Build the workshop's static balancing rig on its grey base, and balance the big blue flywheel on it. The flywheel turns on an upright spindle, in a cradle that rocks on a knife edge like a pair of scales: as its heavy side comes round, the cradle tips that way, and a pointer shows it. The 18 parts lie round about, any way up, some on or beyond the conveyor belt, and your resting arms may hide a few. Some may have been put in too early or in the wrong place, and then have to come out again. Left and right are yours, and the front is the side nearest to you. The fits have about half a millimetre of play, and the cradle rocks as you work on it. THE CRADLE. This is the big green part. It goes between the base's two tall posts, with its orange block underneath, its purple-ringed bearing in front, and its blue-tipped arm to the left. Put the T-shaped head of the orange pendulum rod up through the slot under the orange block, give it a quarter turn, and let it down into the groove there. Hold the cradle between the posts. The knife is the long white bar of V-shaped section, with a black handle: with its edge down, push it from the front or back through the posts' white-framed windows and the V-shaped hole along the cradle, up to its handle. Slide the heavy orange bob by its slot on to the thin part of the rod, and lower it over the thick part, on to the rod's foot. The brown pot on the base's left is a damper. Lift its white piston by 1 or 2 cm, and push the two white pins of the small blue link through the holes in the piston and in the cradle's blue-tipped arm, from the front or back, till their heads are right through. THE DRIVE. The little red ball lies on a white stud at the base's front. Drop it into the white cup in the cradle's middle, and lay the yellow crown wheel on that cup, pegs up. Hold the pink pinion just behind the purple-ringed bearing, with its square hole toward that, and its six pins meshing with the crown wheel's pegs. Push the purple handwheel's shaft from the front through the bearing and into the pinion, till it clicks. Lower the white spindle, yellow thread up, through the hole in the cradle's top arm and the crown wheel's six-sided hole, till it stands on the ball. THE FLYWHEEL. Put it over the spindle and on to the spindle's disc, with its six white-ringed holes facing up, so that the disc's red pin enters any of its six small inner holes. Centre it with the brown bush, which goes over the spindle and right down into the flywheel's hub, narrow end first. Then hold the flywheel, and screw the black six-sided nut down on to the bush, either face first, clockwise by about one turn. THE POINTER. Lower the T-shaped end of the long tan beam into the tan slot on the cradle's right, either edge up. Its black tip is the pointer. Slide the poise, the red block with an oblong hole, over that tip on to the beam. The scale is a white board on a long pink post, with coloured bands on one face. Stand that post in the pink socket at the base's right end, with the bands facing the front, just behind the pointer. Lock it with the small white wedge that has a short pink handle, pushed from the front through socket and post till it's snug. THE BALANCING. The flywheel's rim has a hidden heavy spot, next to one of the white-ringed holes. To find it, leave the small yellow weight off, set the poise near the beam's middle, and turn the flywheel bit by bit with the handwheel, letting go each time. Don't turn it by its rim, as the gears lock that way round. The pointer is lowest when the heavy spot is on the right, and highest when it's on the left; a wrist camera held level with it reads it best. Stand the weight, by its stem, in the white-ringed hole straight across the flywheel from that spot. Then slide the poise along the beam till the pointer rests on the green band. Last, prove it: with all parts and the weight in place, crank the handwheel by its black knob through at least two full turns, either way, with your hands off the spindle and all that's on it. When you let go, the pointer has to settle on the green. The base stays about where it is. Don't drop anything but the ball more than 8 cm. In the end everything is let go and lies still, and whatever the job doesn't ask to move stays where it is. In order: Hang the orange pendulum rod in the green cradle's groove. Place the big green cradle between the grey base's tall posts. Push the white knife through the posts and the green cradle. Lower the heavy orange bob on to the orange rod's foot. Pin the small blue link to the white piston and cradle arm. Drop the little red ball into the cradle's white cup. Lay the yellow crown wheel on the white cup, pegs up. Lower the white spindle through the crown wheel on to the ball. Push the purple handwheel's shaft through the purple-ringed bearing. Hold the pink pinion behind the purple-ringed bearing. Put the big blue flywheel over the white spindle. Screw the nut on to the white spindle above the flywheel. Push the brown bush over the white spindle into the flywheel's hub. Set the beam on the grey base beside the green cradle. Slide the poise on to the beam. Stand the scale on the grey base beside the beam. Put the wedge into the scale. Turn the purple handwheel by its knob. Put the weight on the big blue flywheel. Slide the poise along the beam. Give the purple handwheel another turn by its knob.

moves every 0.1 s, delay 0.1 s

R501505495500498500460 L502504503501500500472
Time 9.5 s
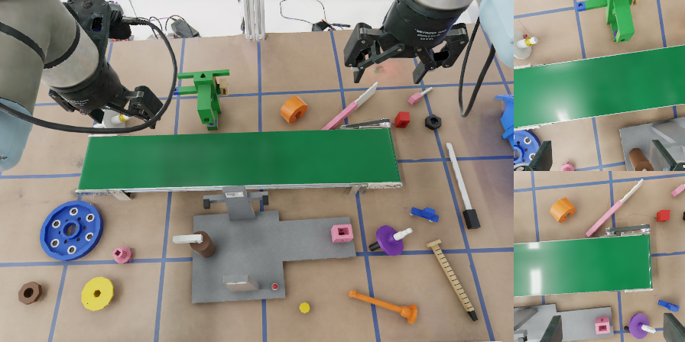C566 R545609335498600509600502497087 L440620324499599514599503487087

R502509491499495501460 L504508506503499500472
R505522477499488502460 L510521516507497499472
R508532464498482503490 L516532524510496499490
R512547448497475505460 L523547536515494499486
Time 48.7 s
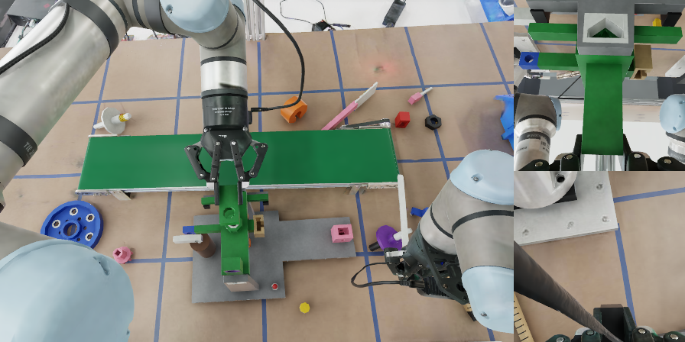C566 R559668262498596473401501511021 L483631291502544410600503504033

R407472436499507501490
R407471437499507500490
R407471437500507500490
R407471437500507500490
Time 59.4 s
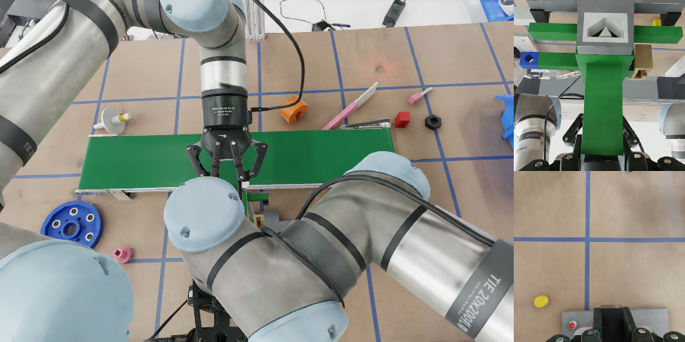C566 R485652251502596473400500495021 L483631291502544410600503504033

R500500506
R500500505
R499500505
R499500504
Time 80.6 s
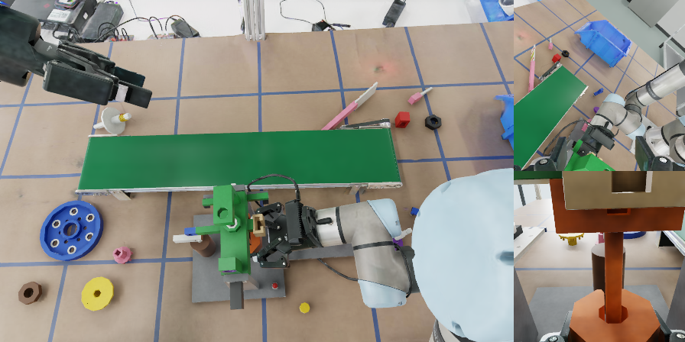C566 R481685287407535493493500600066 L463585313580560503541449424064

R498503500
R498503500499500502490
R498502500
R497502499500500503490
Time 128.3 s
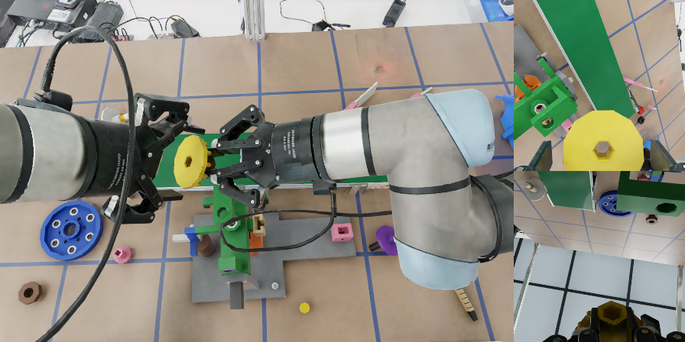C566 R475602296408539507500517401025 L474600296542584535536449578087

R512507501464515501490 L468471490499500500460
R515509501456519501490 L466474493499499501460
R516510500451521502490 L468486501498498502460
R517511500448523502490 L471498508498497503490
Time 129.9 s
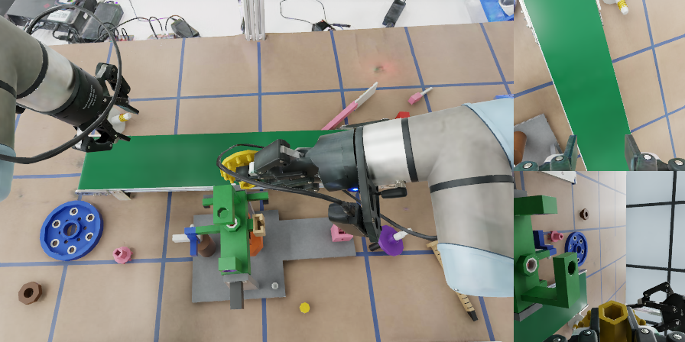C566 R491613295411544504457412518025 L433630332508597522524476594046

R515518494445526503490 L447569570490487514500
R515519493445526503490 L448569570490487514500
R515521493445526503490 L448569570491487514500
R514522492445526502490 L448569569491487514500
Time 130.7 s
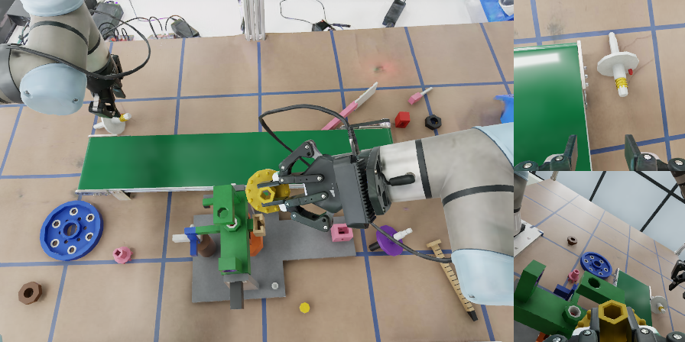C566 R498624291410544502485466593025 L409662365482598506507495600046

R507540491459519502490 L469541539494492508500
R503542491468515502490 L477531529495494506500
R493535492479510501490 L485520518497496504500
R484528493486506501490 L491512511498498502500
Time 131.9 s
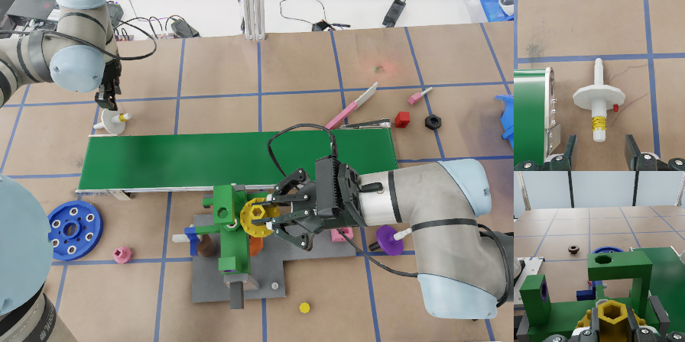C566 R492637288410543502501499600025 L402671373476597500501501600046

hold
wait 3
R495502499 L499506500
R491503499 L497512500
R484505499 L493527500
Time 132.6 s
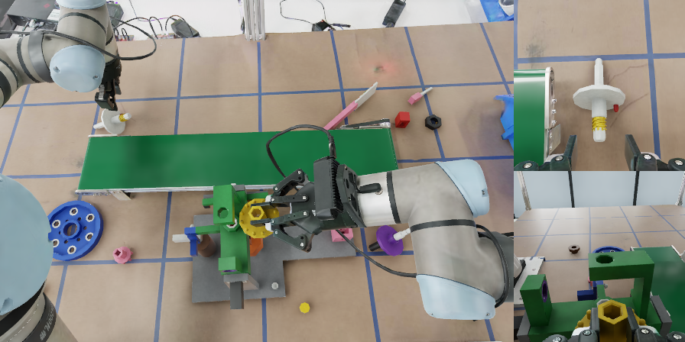C566 R492638288410544501501499600025 L402672373476597500501500600046

R478505498 L490540500
R474505498 L488545500
R472505498 L488546500
R472504498 L489543500
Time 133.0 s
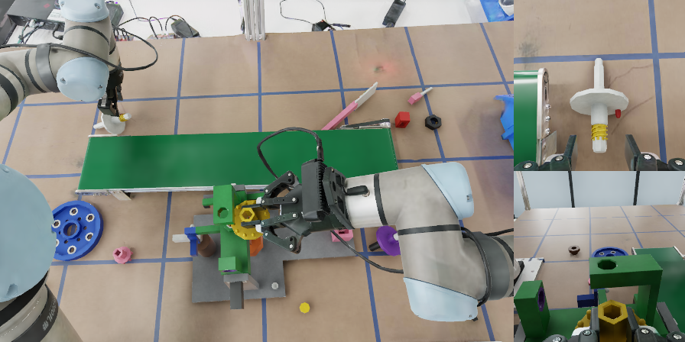C566 R486639288410544501501499600025 L399681374476597500501500600046

R473504498 L490540500
R479504499 L492534500
R486503500 L493529500
R492502501 L495521499
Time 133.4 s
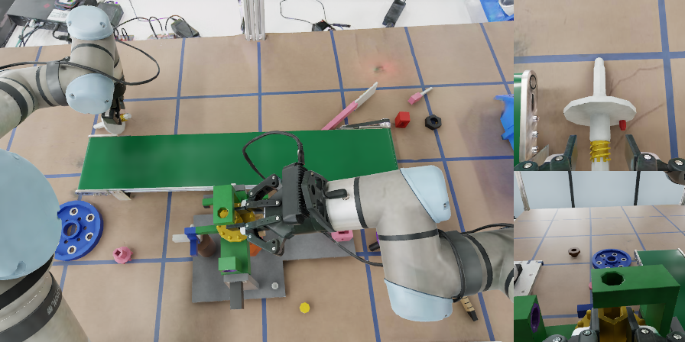C566 R480640287410544501501499600025 L397690374476597500501500600046

R496501501 L497514499
R498501501 L498508499500500500460
L499504500500500500460
L500502500500500500460
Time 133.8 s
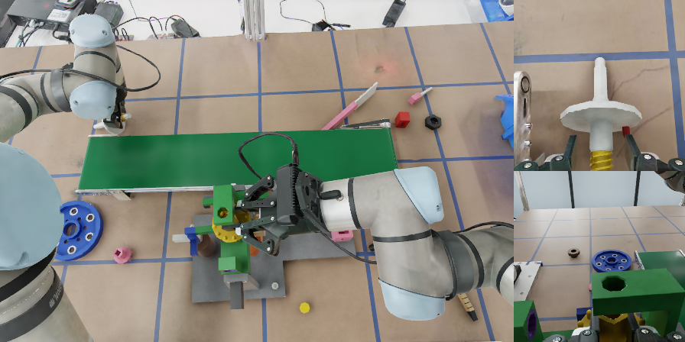C566 R479641287410543501501499600025 L396693373476597500501500600039

hold
L500501500500500500468
L500500500500500500479
L500500500500500500479
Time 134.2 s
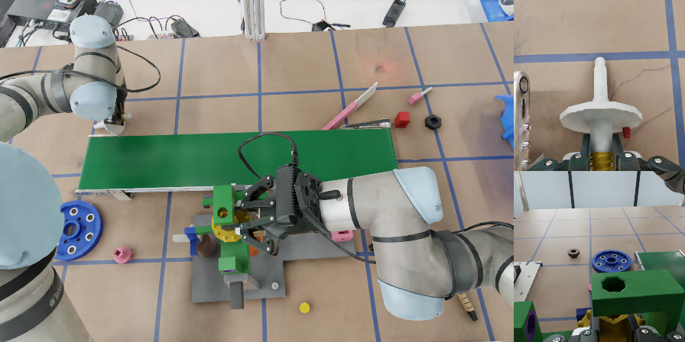C566 R479641287410543501501499600025 L396693373476597500501500600021

L500500500500500500479
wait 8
R501500500500500500514
R501500500500500500508
R501500500500500500508
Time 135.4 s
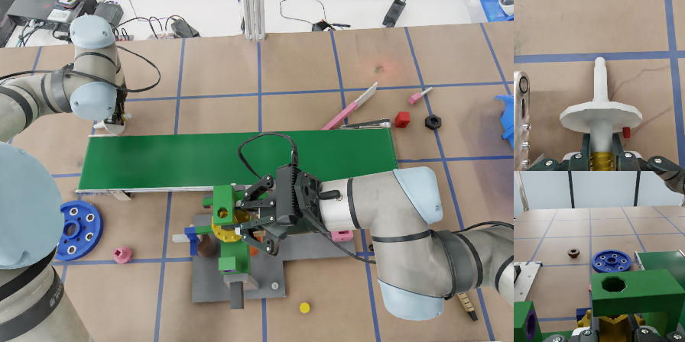C566 R479641287410543501501499600025 L396693373476597500501500600021

R501500500500500500508
R500500500500500500506
hold
hold
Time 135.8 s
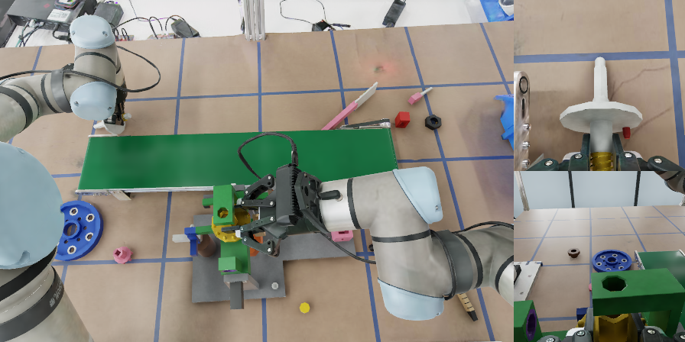C566 R479641287410543501501499600033 L396693373476597500501500600021

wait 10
R507497500 L500493500
R513494500 L500486500
R528487500 L501472499
R541480499 L502457500
R549481499500500497540 L505447498500501498490
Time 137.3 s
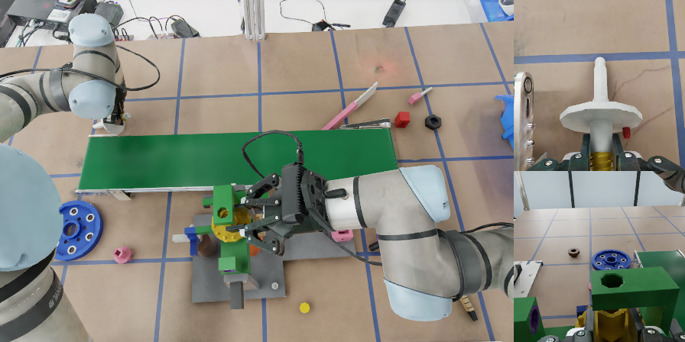C566 R485638287410544501501499600033 L396688373476597499501501600021

R553484499501500494540 L509441495500501496490
R553498498502498486540 L519437486499502492490
R552512497503497479540 L528434477498502488490
R558530497505494467540 L540431464498502483490
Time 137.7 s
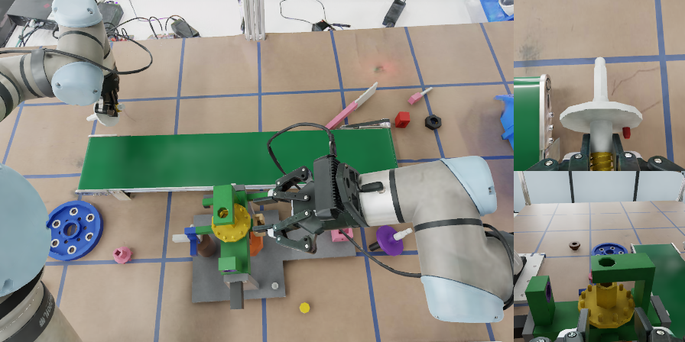C566 R497637287415552501500498600065 L400675370482598498502502600021

R565544497507493457529 L550428454497503479490
R573554498509491449516 L558428444497503477490
R580560498510491443515 L563429437497503475490
R584562499510490440507 L566431432497502474490
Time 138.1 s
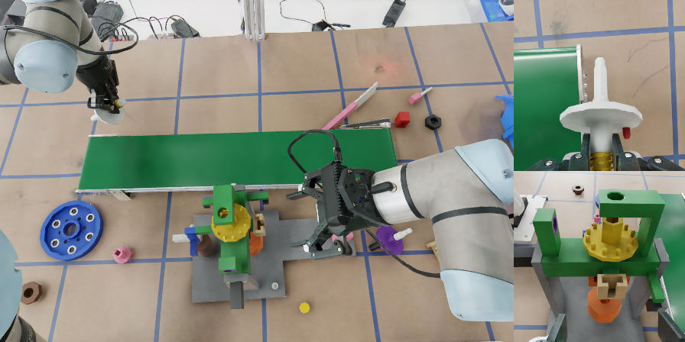C566 R511648287437577500492493599086 L411660360498600496505504600021

R586562500511490439500 L568432430497502473490
R587562501511490438500 L569434428497501472490
R587562502511490438500 L569435427498501472490
R586561501511490438500 L569436426498501472490
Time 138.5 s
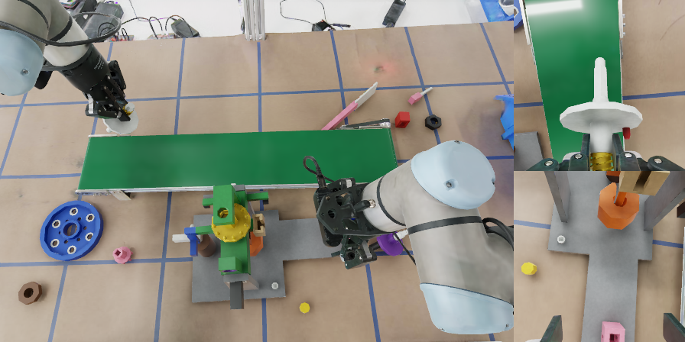C566 R532664286483598505480492598087 L428644343520598494507505600021

R584559501511490439500 L569437426499500472490
R576552501510491445500 L569437426499500472490
R568546501509492451500 L569437426499499472490
R552535500507494462500 L569437425499498471490
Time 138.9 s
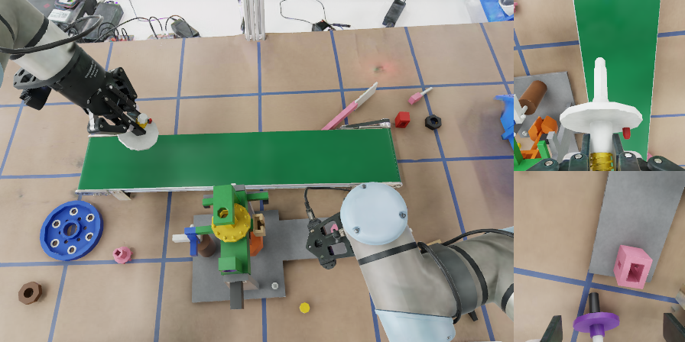C566 R553679287535593515468496595087 L447628323545589493508504600021

R539526500505495471500 L568437425500498470490
R525516499503497481500 L568437425500497470490
R514510499502498489500 L567436425501496469490
R507505499501499494500 L562439430501495470490
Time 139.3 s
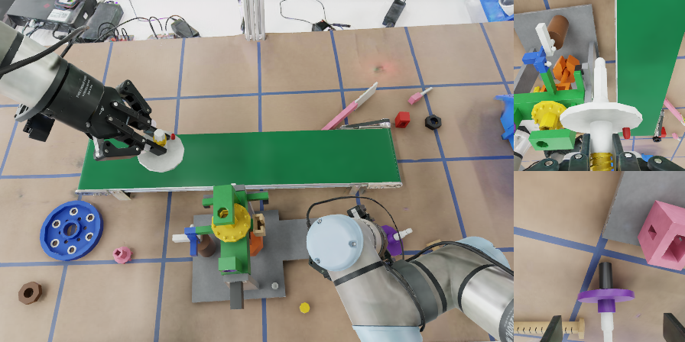C566 R561684287551584520465499594087 L463613306566575494507502600021

R503503499501499497500 L558442434501495471490
R502502499 L548453445501495475490
L540462454501496479490
L528481467501497485490
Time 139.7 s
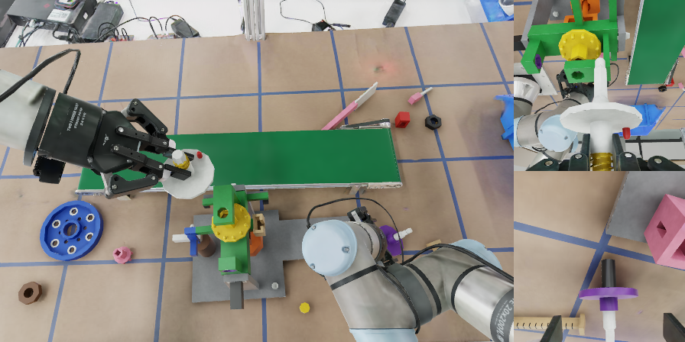C566 R561685287552583521464499593087 L476601292581559497503500600021

L519497477501498489490
L511509486500498494490
L506516492500499496490
L503514496
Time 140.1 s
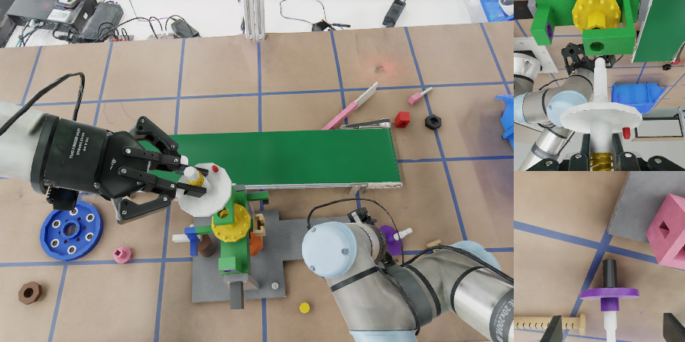C566 R562685287552583521464499593087 L479602288585553498502500600021

L502510498
L501505499
hold
hold
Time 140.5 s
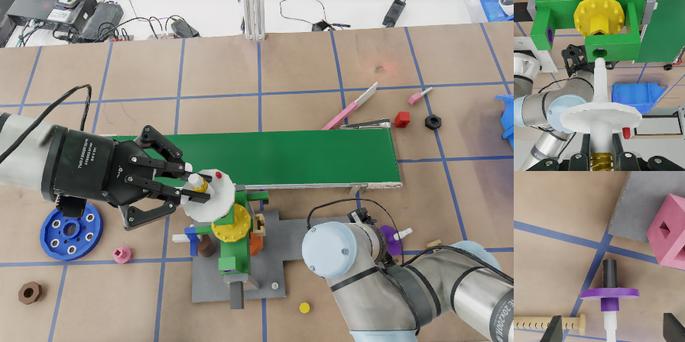C566 R561685287552583521464500593087 L479604287585552499502500600021

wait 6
R502504502 L500502500
R505508502 L500504500500499501490
R510517505 L500509500
R516526506 L501513500
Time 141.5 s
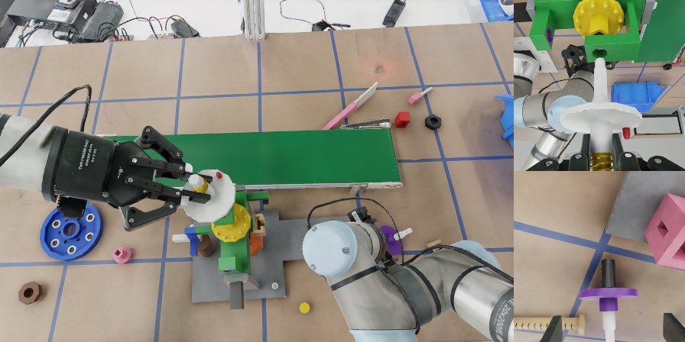C566 R562686287552583521464499593087 L480604287585552499501499600021

R518529507 L502517499
R519530507 L502520499
R518529506 L503521499
R517528505 L503521499
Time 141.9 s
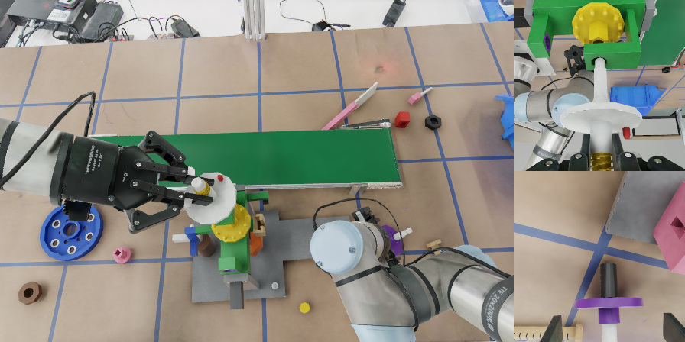C566 R567693290552583521464499593087 L480609287585553500501499600021

R515524504 L502520499
R513521504 L502518499
R509515502 L502517500
R505510501 L502516500
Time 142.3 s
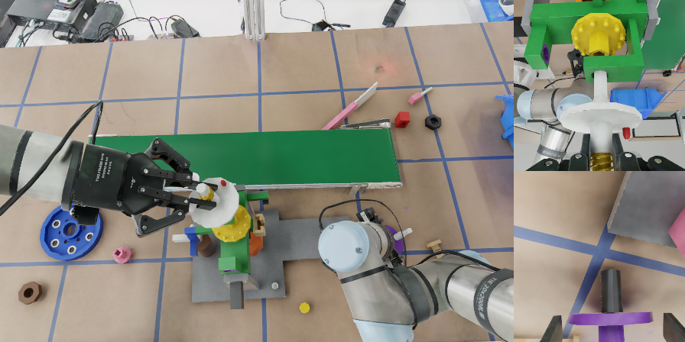C566 R570698291552583521464499593087 L480613287585553500501499600021

R503506500499500500460 L502516500
R501503499499500500460 L502516500
R501502499499500500460 L502514499
L502512499
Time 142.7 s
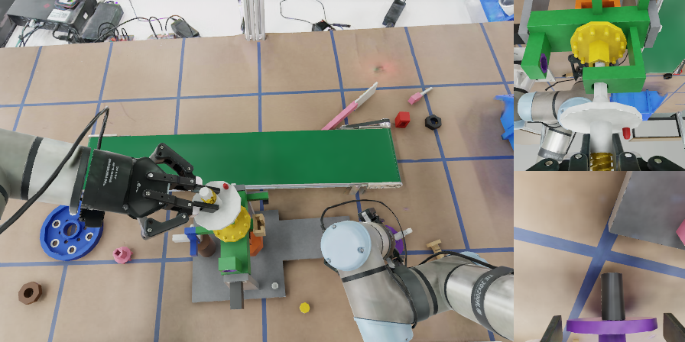C566 R570699291552583521464499593076 L481616287585553500501499600021

R500501499500500500460 L502509499
R500501499500500500460 L502506499
R500501499500500500460 L501504500
R500501499500500500460 L501502500
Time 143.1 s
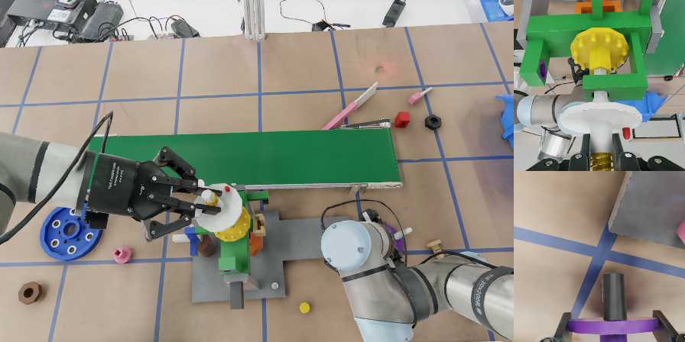C566 R570699291552583521464499593073 L481618287585553500501499600021

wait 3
R500495499 L501502499
R500488499 L501504499
R499482497494497504490 L501507499
R499477497489493509490 L501509500
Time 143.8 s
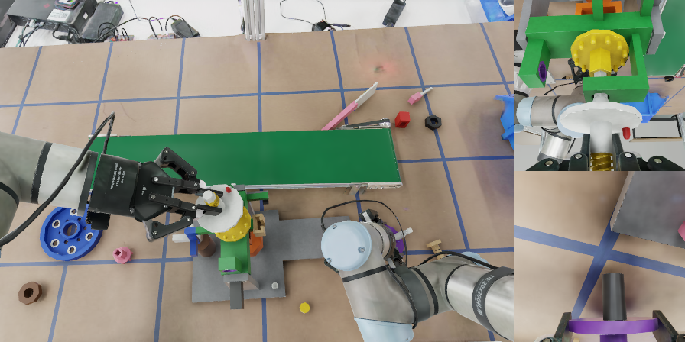C566 R570697291551584520463501593072 L481619287585553499501500600021

R498481495479486517490 L501511500
R498486493471481524490 L501512500
R497490492465476529490 L501512500
R496493490462474533490 L501510500
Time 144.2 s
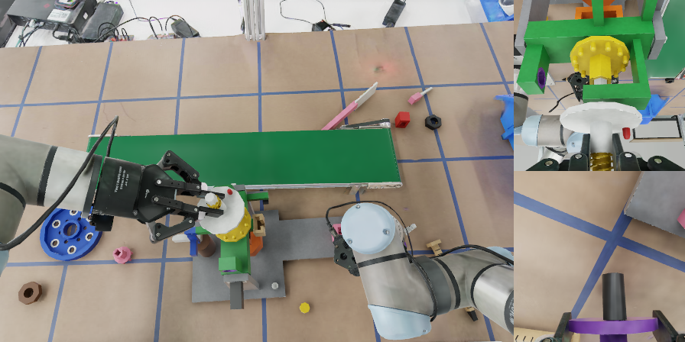C566 R570694289535594505450514585072 L481622287585553499501500600021

R496493490461473535490 L501507500
R496493489460473536490 L500505500
R496493489460473536490 L500503500
R496493489459473536490
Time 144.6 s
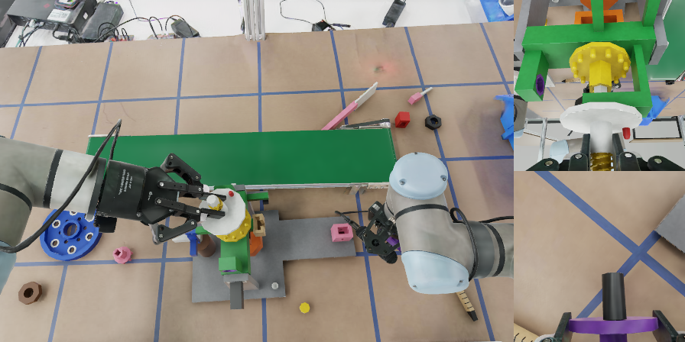C566 R569693286509597477427522565072 L482623287585553500501500600021

R497493489459472536490
R497493489459472536490
R498493489460473535490
R498493490461474534490
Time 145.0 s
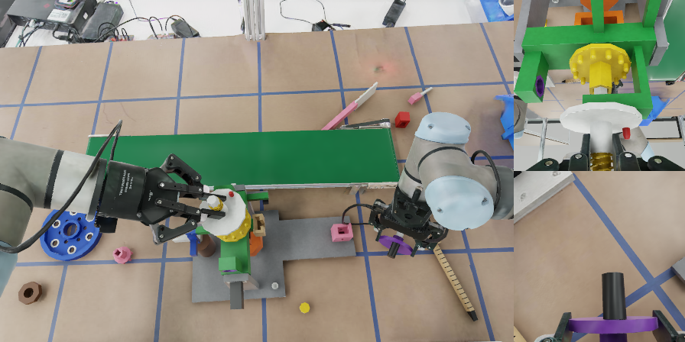C566 R569692284493585448411518541072 L482623287585553500501500600021

R499494491466478529490
R499496493470481525490
R500502495479487518490
R500509496485491512490
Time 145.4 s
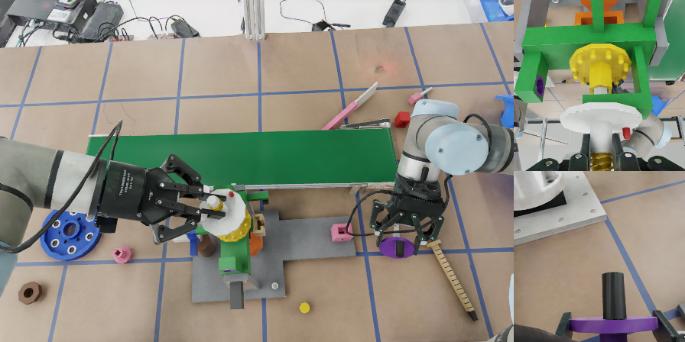C566 R568691282487565425402504521072 L482624287585553500501500600021

R500513498491494507490
R500516499495497504490
R500513499497498502490
R500509499
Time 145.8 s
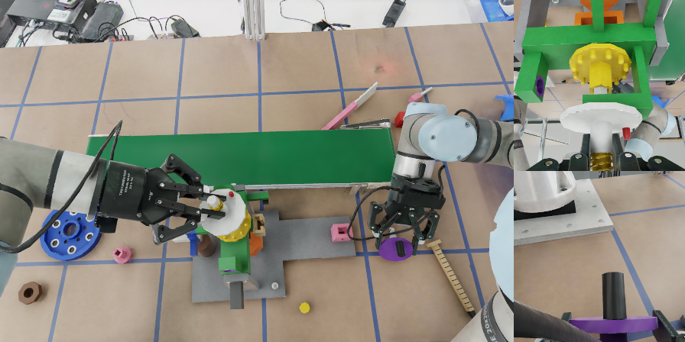C566 R568694281487558420401500517072 L482624287585553499501500600021

R500505500
R500503500
hold
hold
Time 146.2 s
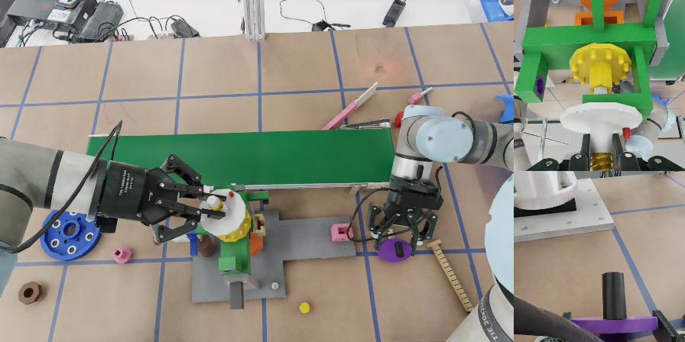C566 R568695281487558419401500516072 L482624287585553499501500600021

hold
hold
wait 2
R500499500500500500515 L500499500500500500520
R500499500500500500515 L500499500500500500520
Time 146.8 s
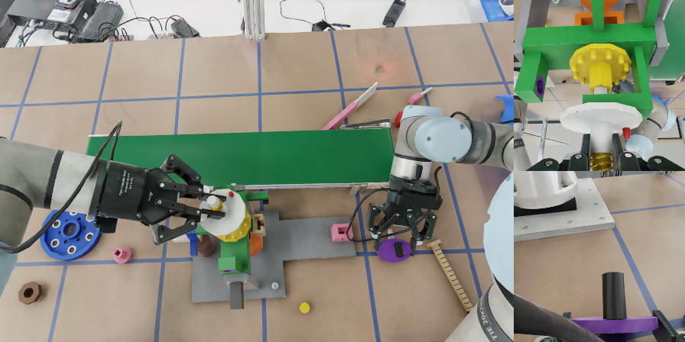C566 R568695281487558419401500516072 L482624287585553499501500600021

R500499500500500500515 L500499500500500500520
R500499500500500500515 L500499500500500500520
R500499500500500500515 L500500500500500500513
hold
